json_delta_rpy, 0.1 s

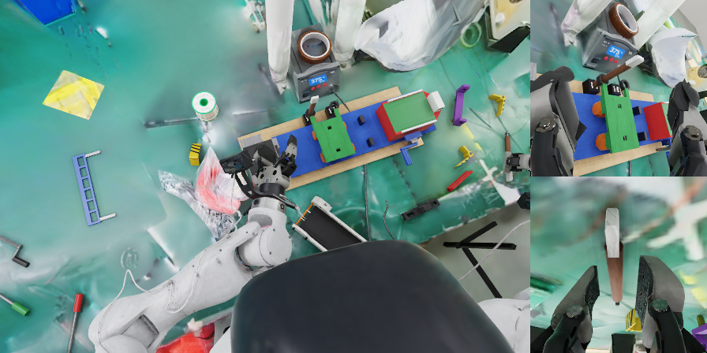R 277 -720 26, 22 -9 -97, 35 94 0, 31. L 439 -73 223, 90 -39 -21, -13 -68 72, 70. Camera 193 25 1044, 21 -5 -98, -25 -97 0

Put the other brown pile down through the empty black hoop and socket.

{"right": {"position": {"x": 1.5, "y": 0.3, "z": -4.5}}}
